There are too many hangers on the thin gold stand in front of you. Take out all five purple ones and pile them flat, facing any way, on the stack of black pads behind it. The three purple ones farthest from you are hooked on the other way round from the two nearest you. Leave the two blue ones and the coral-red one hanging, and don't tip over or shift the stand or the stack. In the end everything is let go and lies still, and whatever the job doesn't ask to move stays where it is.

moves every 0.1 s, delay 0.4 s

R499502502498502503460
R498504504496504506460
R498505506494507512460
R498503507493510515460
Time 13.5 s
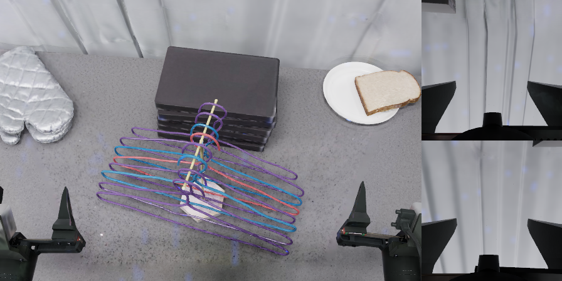C560 R571644318512504599401499512092 L440645315498508600400505498093

R498504508493511517469
R499505508493512518485
R498506509492512518500
R497507509492511518500
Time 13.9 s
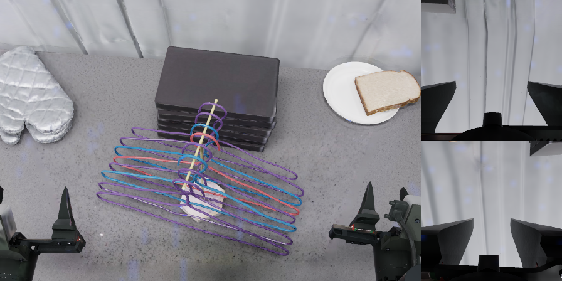C560 R569648320516516597402491517031 L440645315498508600400505498093

R497509508491511518500
R497509507491511518500
R496510508491511517500
R496511508490511517500
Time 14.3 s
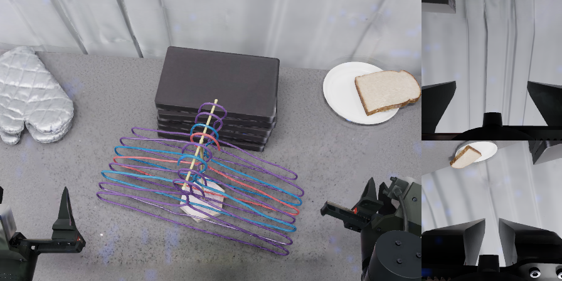C560 R567652323523532592409474532017 L440645315498508600400505498093

R495511508490511517500
R495510507490511517500
R494511507490511517500
R494512507490511517500
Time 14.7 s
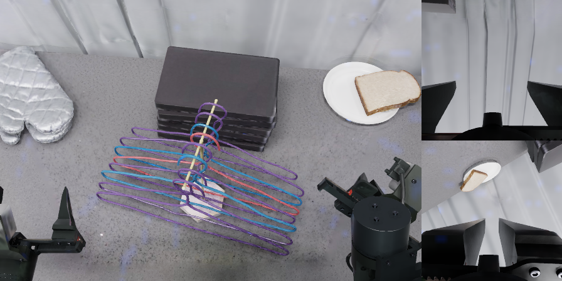C560 R565656326525549583420462547017 L440645315498508600400505498093

R494512507490510517500
R494512507489510517500
R494512507489510517500
R494512506489510517500
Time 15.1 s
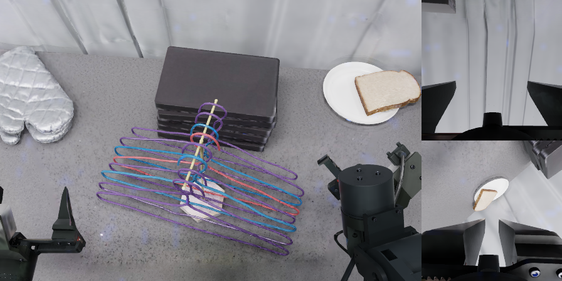C560 R563660329523565573436454562017 L440645315498508600400505498093

R493512506489510517500
R493512507489510516500
R493512507489510516500
R493512506489510516500
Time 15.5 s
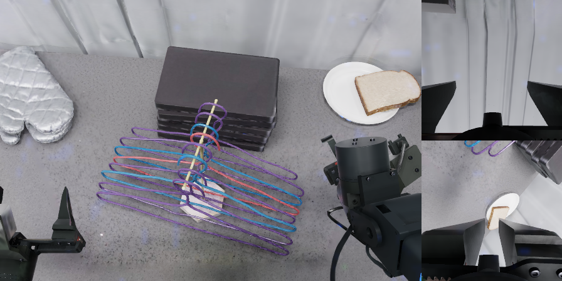C560 R561664332516578560455452575017 L440645315498508600400505498093

R493512506489510516500
R493513506489510516500
R493513506488510517500
R492512506488510517500
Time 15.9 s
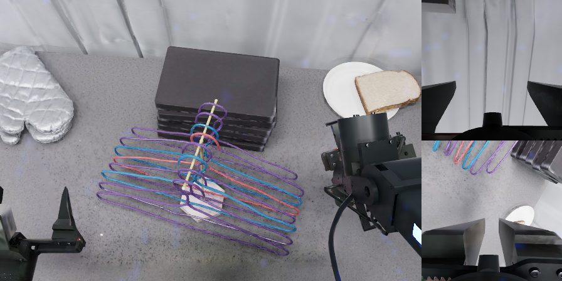C560 R558669335505588547474455586017 L440645315498508600400505498093

R492513506488510516500
R491513506488510516500
R492514506488510516500
R491514506488510516500
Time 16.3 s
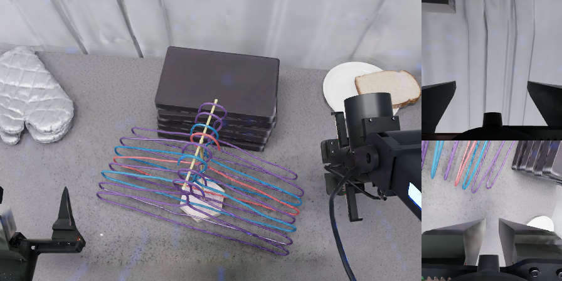C560 R555673338490593535493464593017 L440645315498508600400505498093

R491515505487510516500
R490515506487510516500
R494511502491507510500
R494510501493506508500
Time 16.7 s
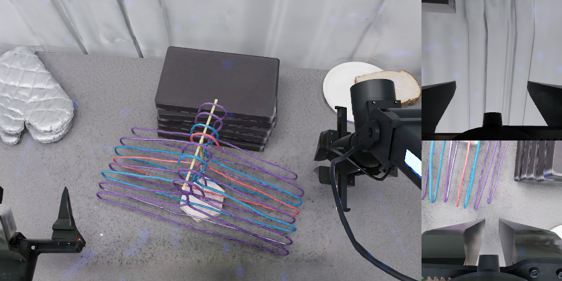C560 R551678341474593525511477597017 L440645315498508600400505498093

R495510502493505508500
R495511502492505508500
R497507501495504505500
R497507499496503503500
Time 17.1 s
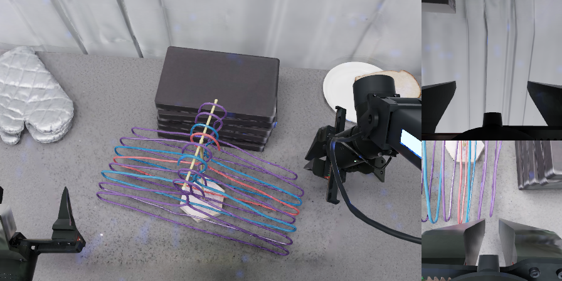C560 R548682343463591518522489597017 L440645315498508600400505498093

R496509500496502502500
R496511499495502503500
R496510500495502503500
R497508500496502502500
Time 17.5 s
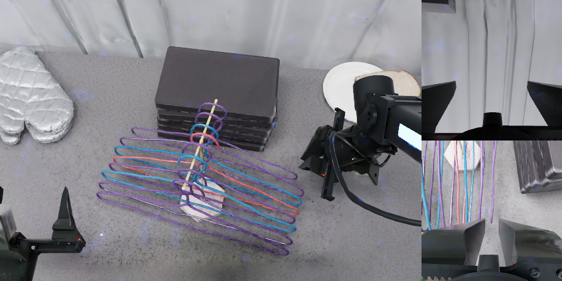C560 R547684345456589516526496596017 L440645315498508600400505498093

R498506499497502501500
R499504498
R499504497
R499504496
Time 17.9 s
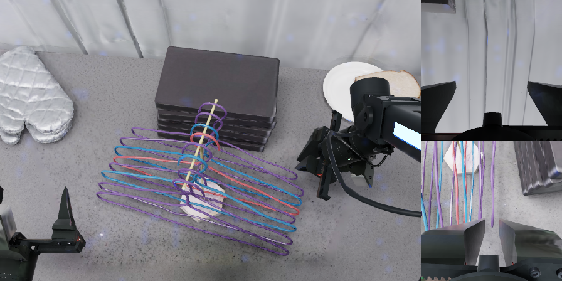C560 R545686346454588514528499596017 L440645315498508600400505498093

R499504496
R499504496
R500504497
R500503497
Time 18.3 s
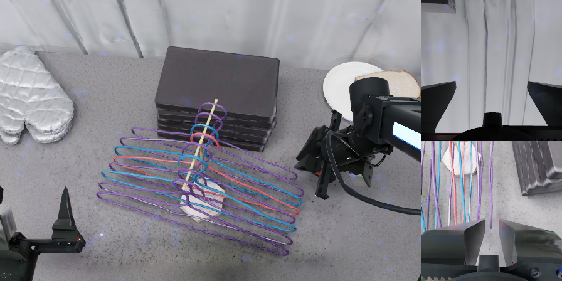C560 R545686346454587515529499596017 L440645315498508600400505498093

hold
hold
hold
R495509502
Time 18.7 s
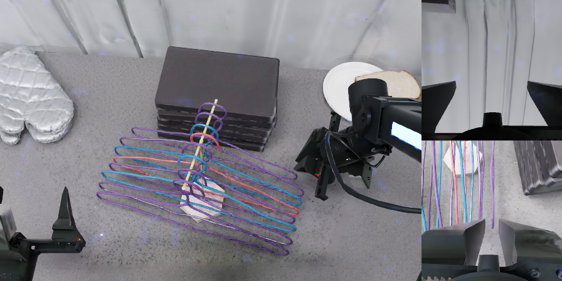C560 R545687345454588513529501596017 L440645315498508600400505498093

R490518504
R489521505
R491518506
R495512505
R496509504
R499504503501500500483
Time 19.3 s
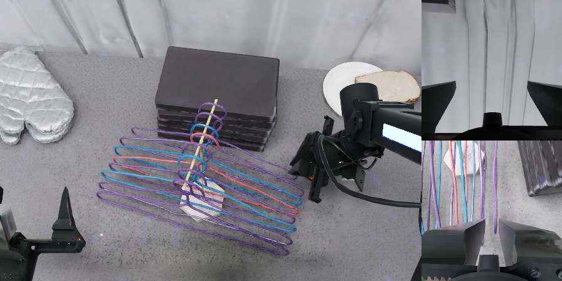C560 R542693345453588512529503596017 L440645315498508600400505498093

R500502502501500500483
R501500502501500500494
hold
hold
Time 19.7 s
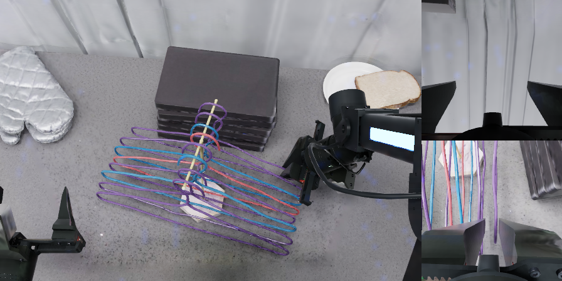C560 R540696346453587512529502596006 L440645315498508600400505498093

hold
R501494501
R500488501
R500482501
R499479501
R499486500
R499494500
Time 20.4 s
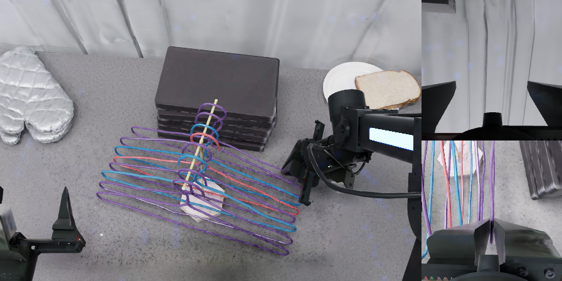C560 R540695346454588512529502596005 L440645315498508600400505498093

R499498500
R499498501
R499498501
R499498501
